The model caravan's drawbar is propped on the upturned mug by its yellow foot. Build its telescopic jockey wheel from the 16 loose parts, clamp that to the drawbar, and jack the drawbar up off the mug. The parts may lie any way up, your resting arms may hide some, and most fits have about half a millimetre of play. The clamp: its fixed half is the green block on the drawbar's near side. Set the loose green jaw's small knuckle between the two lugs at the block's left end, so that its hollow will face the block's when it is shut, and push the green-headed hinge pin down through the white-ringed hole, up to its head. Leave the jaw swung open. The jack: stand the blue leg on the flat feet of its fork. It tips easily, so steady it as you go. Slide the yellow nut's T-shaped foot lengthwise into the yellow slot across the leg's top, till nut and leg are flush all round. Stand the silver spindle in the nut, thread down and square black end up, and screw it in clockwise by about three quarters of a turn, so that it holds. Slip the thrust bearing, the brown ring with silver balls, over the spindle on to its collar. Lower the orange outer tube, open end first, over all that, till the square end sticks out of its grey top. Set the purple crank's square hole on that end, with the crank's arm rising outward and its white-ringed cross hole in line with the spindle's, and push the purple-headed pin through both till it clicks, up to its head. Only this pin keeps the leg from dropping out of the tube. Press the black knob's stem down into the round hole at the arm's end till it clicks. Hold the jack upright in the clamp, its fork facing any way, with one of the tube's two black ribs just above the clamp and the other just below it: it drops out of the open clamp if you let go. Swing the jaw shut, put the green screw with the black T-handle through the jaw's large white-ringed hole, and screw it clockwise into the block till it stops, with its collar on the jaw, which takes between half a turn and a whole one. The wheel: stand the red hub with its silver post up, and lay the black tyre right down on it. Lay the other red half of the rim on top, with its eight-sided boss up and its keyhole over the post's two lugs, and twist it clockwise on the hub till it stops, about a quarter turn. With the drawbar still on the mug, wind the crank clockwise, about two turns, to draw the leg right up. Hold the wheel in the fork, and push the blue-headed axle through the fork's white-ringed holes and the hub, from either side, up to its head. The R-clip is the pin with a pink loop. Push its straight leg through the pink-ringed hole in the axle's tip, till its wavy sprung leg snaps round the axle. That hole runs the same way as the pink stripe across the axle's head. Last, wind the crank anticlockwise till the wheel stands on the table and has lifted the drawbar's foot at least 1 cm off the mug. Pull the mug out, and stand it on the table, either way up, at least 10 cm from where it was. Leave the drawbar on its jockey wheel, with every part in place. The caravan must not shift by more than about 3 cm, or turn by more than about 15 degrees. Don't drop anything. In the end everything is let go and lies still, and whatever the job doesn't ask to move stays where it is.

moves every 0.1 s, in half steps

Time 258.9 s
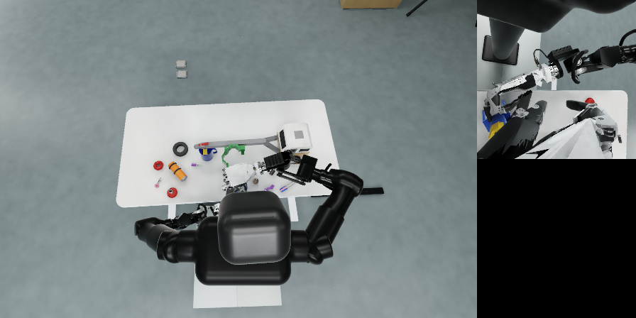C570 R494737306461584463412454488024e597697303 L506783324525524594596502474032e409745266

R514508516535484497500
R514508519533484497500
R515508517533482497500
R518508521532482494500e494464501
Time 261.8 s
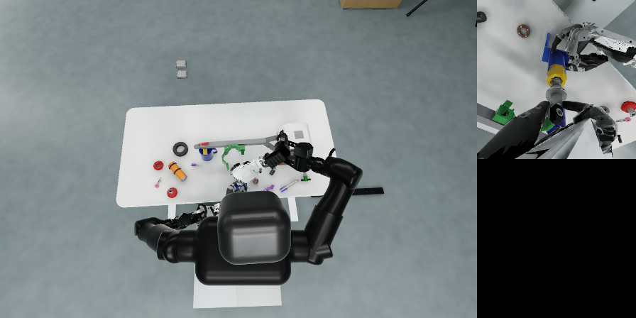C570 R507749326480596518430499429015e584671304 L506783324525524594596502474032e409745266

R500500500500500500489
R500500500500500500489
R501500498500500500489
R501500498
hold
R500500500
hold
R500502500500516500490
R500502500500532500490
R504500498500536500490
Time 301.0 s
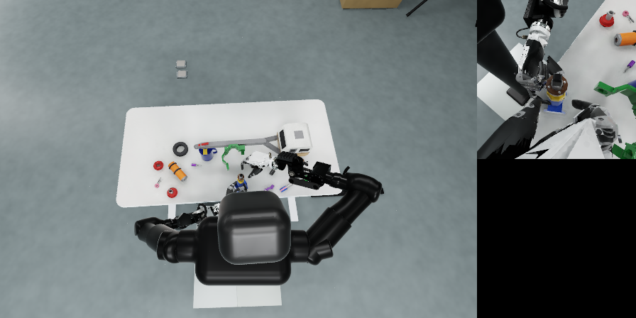C570 R513752326447576462439498579039e604684295 L506783324525524594596502474032e409745266

R524554515478508527505
R521558511477506525505
R517558511477506525500
R515560507478506527500
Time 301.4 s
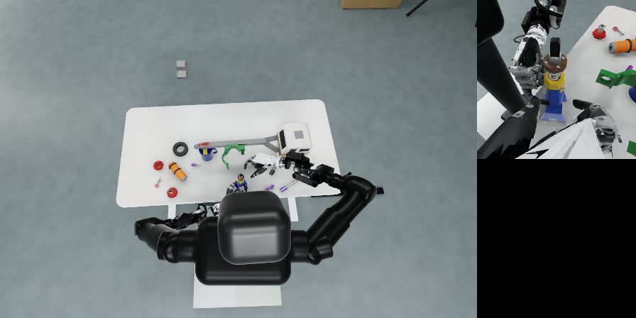C570 R516760329434560455442498582041e606693295 L506783324525524594596502474032e409745266

R514560504478506527500
R510540499486504515500
R507536497489506514500
R504530498489504517500
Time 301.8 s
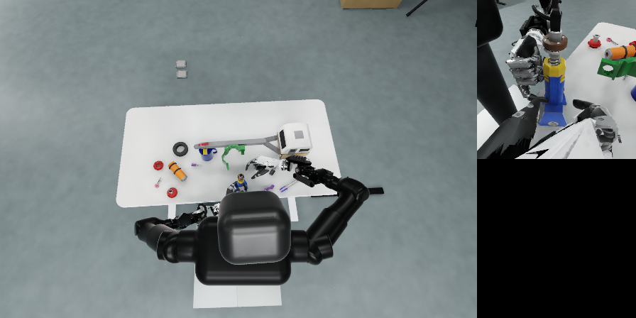C570 R517768330425545452445498584041e605703296 L506783324525524594596502474032e409745266

R508538498486504515500
R504524498492502509500e499540490
R503520495493504507500e503538488
R506524494490504508500
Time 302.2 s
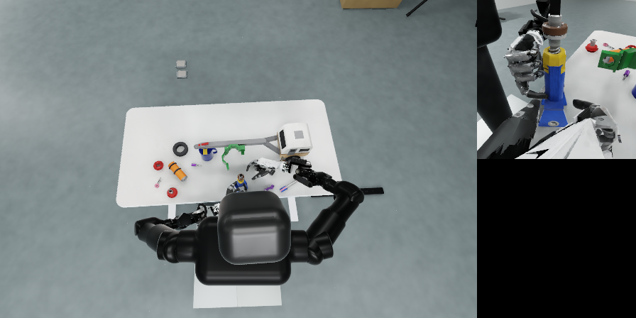C570 R518772330420536452447498585041e604711295 L506783324525524594596502474032e409745266

R506524494490502508500
R502516497495502508500
R502514497496502507500
R501514498494504506500e500534486
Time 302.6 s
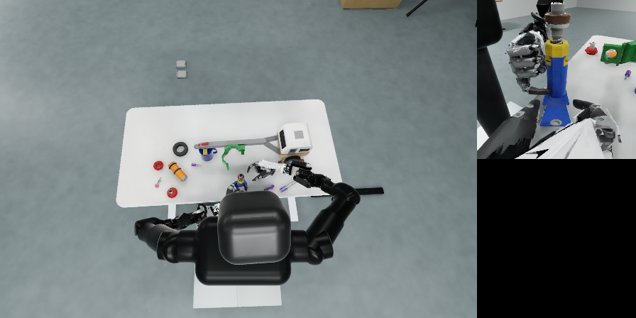C570 R519776329418529451449499586041e603715294 L506783324525524594596502474032e409745266

R501514498494504506500e499536483
R505520492493502503500
R502510494
hold
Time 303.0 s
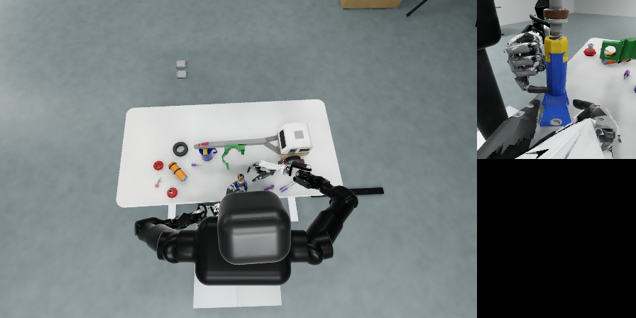C570 R519778329416525452450499587041e603720292 L506783324525524594596502474032e409745266

hold
hold
L500500500501500498520
L500500500501500498520
L501500498500500500517
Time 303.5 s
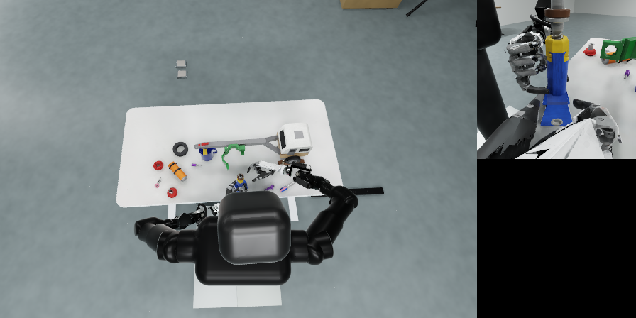C570 R519778329416525452450500587041e603720292 L505783324525523594596501474041e409745266

L501500498500500500505
hold
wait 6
L500482500
L500464500
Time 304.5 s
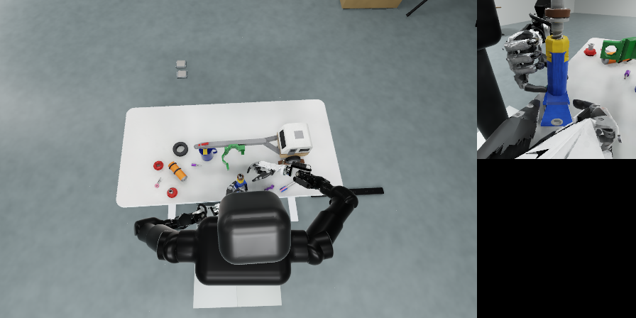C570 R519778329416525452450500587041e603720292 L506781323526523594596501473042e408744266

L479468489497500501500
L456482479494498501500
L438500470492494502500
L433506467490492501500
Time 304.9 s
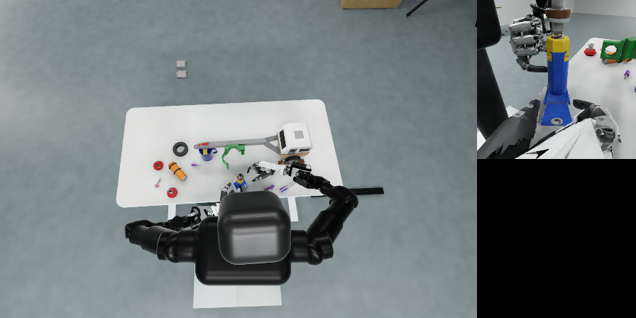C570 R519778329416525452450500587041e603720292 L498777319524526594597500476042e402739262

L437510469489492502500
L434510481487486501506
L429510493486480500505
L436510497487480501500
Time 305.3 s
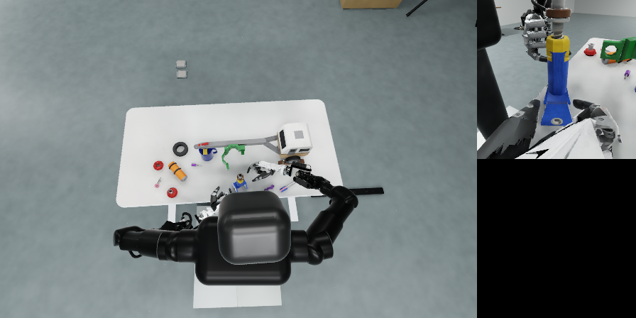C570 R519778329416525452450500587041e603720292 L485779316513535593599498486044e396732256

L436510507487478501505e485478464
L433510516486474500505e488482464
L451510509488480500500
L453510515488480500505
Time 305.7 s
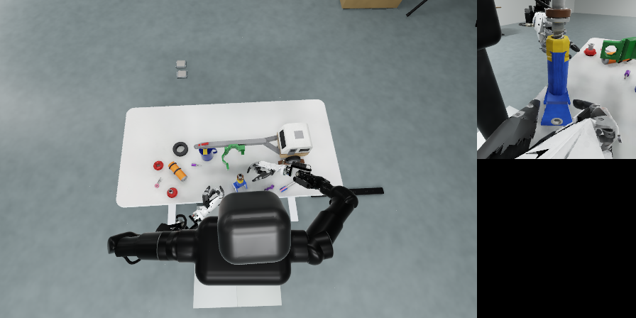C570 R519778329416525452450500587041e603720292 L473780319499542591600497502047e394729251

L442508527488474500500
L457506520493482500500
L459506519491482499500
L445508527489474498500
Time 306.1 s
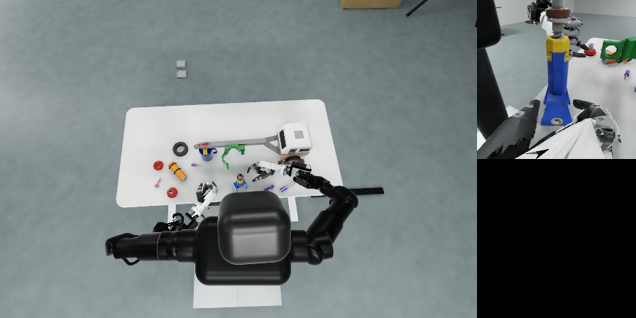C570 R519778329416525452450500587041e603720292 L463781324485548586598497519048e393728249

L458504521493480500500e503504476
L457506520491480499506e505506470
L444510524489474495506
L457508520490480496500
